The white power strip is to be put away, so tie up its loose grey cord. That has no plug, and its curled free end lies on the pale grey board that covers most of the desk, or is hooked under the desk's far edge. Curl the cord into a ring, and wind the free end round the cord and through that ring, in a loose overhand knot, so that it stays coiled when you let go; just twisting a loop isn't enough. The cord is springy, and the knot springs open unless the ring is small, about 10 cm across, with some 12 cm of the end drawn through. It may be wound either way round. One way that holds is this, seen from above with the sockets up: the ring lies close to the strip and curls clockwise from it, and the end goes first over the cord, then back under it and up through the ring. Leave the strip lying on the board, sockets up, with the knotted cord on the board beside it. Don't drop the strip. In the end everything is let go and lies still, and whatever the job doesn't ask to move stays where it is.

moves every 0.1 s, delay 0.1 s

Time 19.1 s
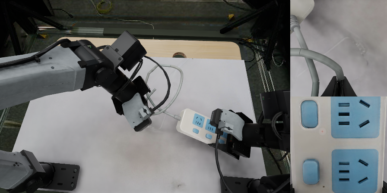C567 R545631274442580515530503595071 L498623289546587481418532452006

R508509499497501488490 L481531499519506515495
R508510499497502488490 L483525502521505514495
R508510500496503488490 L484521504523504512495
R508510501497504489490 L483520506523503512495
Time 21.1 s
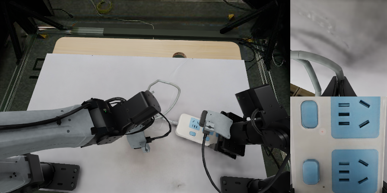C567 R548637273465593509532503595071 L493636293523588541406531486006

R503501500 L496503499
L497501499
L498501499
L498501499
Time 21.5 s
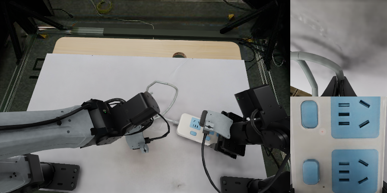C567 R548638274466594509533503594071 L492636293523589540406530486006

hold
hold
hold
hold
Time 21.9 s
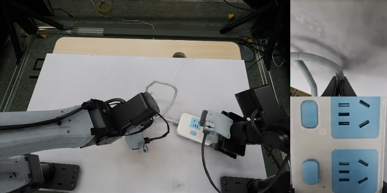C567 R548637274466593510533502594071 L492636293522589540406530486006

R500501498
R500501499
R500501508499494500490 L500500501498500500495
R501501517499488501490 L500500502496500500495
R501500525500482501490 L500500502494501500495
R502498530502479501490 L503498502493501499495
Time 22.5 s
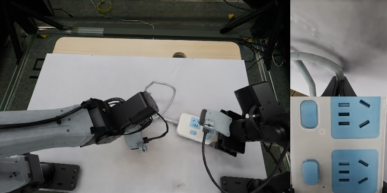C567 R549638277465594505527505596071 L490637294520590538405528484006

R501498529502476501490 L506497501493502499495
R501498528501475501490 L507497500492503499495
R501498525501476501490 L507499500492504499495
R501498520500479501490 L507500500493504499495
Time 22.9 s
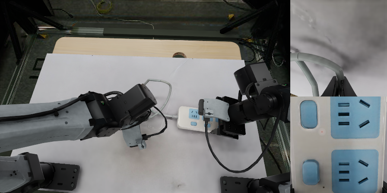C567 R549638287465594500507503600071 L489636295520592533406527481006

R500498514499481502490 L507502499494504499495
R500498507498486502490 L508502499495504500495
R500499504498488502490 L508502499496503500495
R500499502498490502490 L508502500496503499495
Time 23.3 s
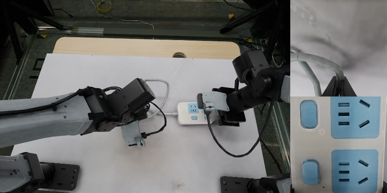C567 R550638293465594497493501600071 L489636294520594529405526481006

R500500504497490502490 L507502500496503499495
R500500505497490502490 L506501501496502499495
R500500505497490502490 L505500501497502499495
R500500505497491502490 L503499500
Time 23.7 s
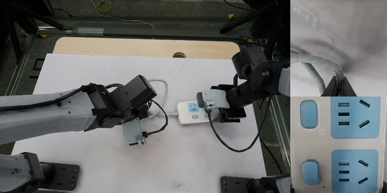C567 R550638295465594494487501599071 L491637295521594525405526482006

R500500502497493502490
R500500500497495502490
R500500498497496502490
R499500498497497502490
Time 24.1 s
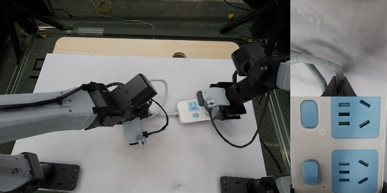C567 R550638296466594493483501599071 L491637294522595524405526483006

R499500498497497502490
R499500497497498502490
R498500497498498502490
R498500497
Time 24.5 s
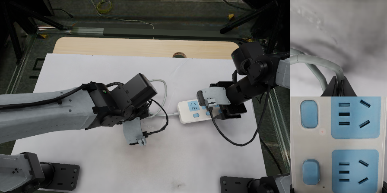C567 R550638296465593491481502598071 L491637294522595524405526483006

R498500497
R498500497
R498500498
R499500498
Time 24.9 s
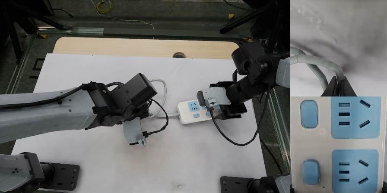C567 R550638296465593491480502598071 L491637294522595524405526483006

R499500498
R499500498
R499500498
R499500498
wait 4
R500500499500500500519
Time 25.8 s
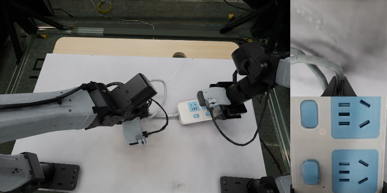C567 R550638296464593490480503598071 L491637294522595524405526483006

R500500499500500500519
R501501499500500499514
R503502500
R504502500500500497500
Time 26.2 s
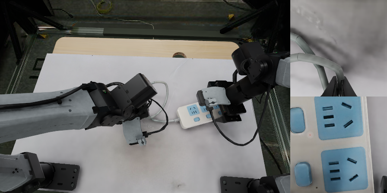C567 R549638296462592490481503598088 L491637294522595524405526483006

R504502500500500497500
R496481503503496501500
R489461505506491506500
R479454509509487511495
R471456510510484516495
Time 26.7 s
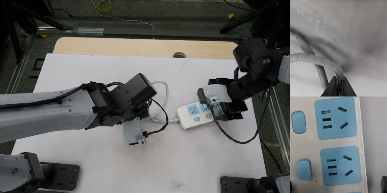C567 R546629299458591493476496597085 L491637294522595524405526483006

R463470509510481519485
R461482506509480520487
R458489507509480520482
R456492512510480521488
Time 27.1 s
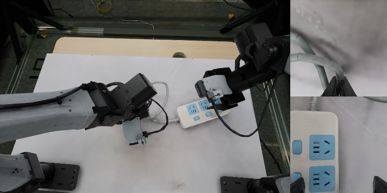C567 R537624301446584492463485592066 L491637294522595524405526482006

R454491516512480521482
R453490519513480522487
R454490519513481521482
R457491517512483519488
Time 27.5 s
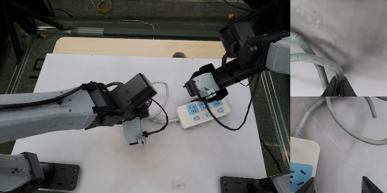C567 R523624306433573488451468581039 L491637294522595524405526482006

R463491514511485517494
R468491511510488514488
R474492509508490512488
R478494508507491511494
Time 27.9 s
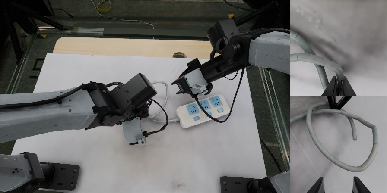C567 R515622309426566486447457573025 L491637294522595524405526482006

R481495506505492509500
R483496505505493508500
R484495504504494507500
R484495504504494507500
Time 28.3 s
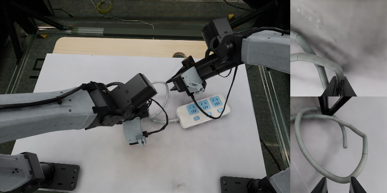C567 R512622310424563484446452570025 L491637294522595524405526482006

R484496505504494507500
R487497503503495506500
R490497502503496505500
R492497501502497504500
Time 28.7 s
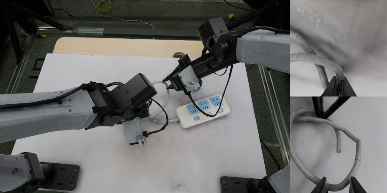C567 R510622311422561483446449567025 L491637294522595524405526483006

R493497500502497503500
R493497500502497503500
R494497500502497503500
R495498500501498502500
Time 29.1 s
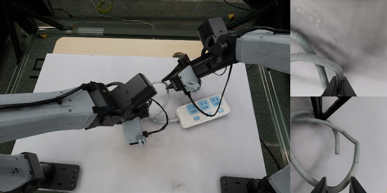C567 R509621311422560483446448566025 L491637294522595524405526483006

R497499500
hold
hold
hold
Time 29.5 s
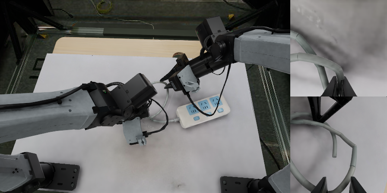C567 R508621311421559483446447565025 L491637294522595524405526483006

hold
R493508498
R485516495
R480522493
R481525491
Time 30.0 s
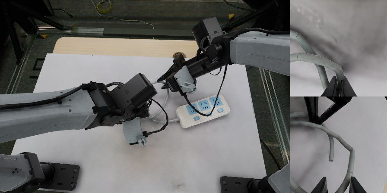C567 R503623311421558482445444562025 L491637294521595524405526482006

R486523494498503499500
R490520493497503498500 L503499503
R492519492496502497500 L505498503
R494519491495502496500 L505498504
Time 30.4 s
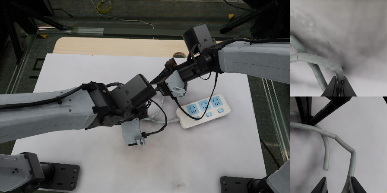C567 R499626311419556484448441561025 L490637294520595523405524482006

R495520489494502495500 L505498504
R496520488494502495500 L505498504
R498520487494502495500 L505498504
R498521486494501494500 L504498504
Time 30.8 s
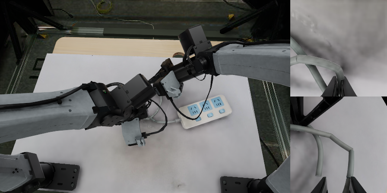C567 R496627312418556486448440561025 L490637293521595523405525482006

R498521485493501494500 L503499504
R498521484493501494500 L502499503
R500518485492501494500 L501499502
R503517485492501495500 L500499502
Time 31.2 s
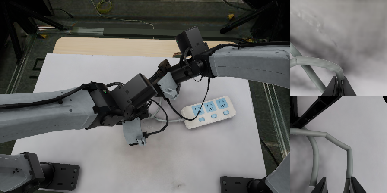C567 R494628312418556486448439560025 L491637294522595523405527483006

R504517484492501495500
R504516484492501495500
R504516484492501495500
R504515485493501495500
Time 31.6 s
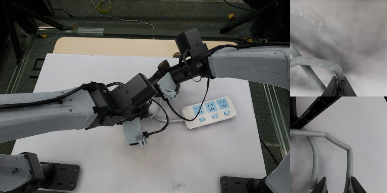C567 R494630312419557486448441562025 L491637294523595523405527483006

R503511487494500496500
R502508489495499497500 L498500501
R501504491496499498500 L499499502
R501503492496499499500 L499499503
